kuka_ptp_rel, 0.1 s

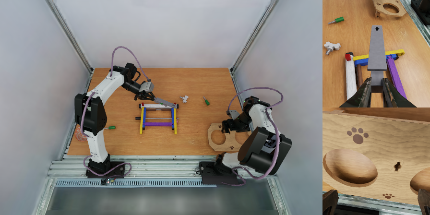R joints -26 81 55 -69 -3 -32, 187 -387 94, -5 9 -99, 9 -99 -10, 87. L joints -17 115 101 -70 56 82, 341 51 201, -20 -81 -56, -97 22 3, 14. Camera -107 4 858, 51 0 -86, 0 -100 0

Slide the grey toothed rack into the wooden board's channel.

R: PTP_REL {A1 -0.51, A2 -0.25, A3 -0.27, A4 0.52, A5 0.29, A6 0.26}
L: GRIP(0.0)
